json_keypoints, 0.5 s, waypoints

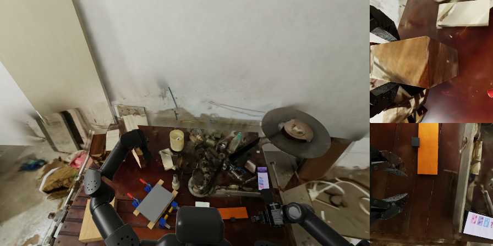R 261 -366 74, 20 3 -98, 14 -99 -1, 39. L 636 390 176, 39 30 -87, -58 81 2, 78. Camera -92 34 1226, 68 4 -74, 7 -100 1
{"right": {"points": [237.5, -370.4, 191.2, 257.1, -336.9, 73.8, 265.4, -395.8, 73.5]}, "left": {"points": [590.0, 354.8, 281.1, 607.8, 430.5, 177.2, 665.1, 350.5, 175.4]}}

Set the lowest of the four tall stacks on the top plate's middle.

{"right": {"points": [237.6, -370.4, 191.2, 257.1, -336.5, 73.8, 265.5, -395.9, 73.4]}, "left": {"points": [592.5, 354.6, 290.8, 624.2, 413.7, 187.2, 658.3, 366.7, 187.0]}}
